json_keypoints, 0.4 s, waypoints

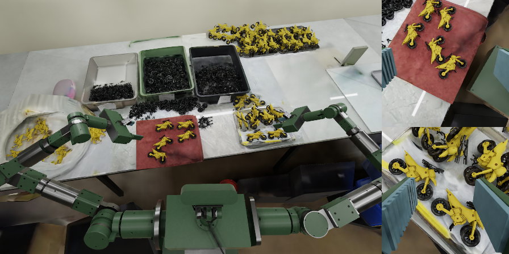R 521 -444 161, 37 42 -83, 75 -66 0, 49. L 389 299 324, 32 -49 -81, -84 -54 -1, 86. Camera -110 46 1136, 53 0 -85, -2 -100 -1
{"right": {"points": [476.8, -493.9, 260.7, 495.0, -420.8, 161.1, 546.7, -466.8, 160.8]}, "left": {"points": [351.5, 357.5, 421.4, 344.8, 270.6, 323.5, 434.0, 327.2, 324.1]}}

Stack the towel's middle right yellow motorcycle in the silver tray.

{"right": {"points": [480.4, -428.7, 343.7, 493.2, -353.9, 244.5, 548.8, -395.3, 244.7]}, "left": {"points": [351.5, 357.3, 419.1, 344.1, 270.7, 320.9, 433.8, 327.2, 321.5]}}
